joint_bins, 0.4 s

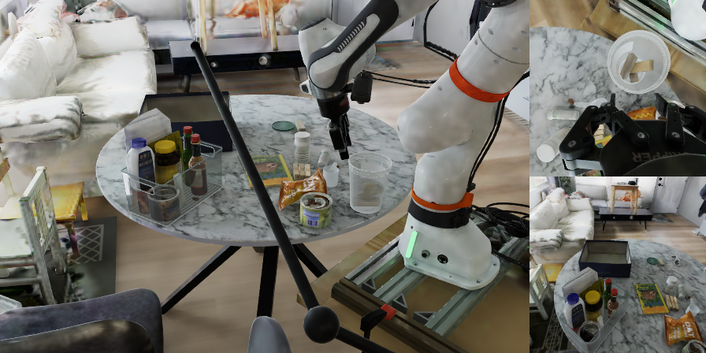R joints -11 -28 13 -164 -8 126 -28, 284 -44 159, -21 -22 -95, -54 84 -8, 67. Camera -421 947 751, 62 -61 -49, -70 -71 -1

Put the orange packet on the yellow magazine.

134 150 132 128 128 176 125 254
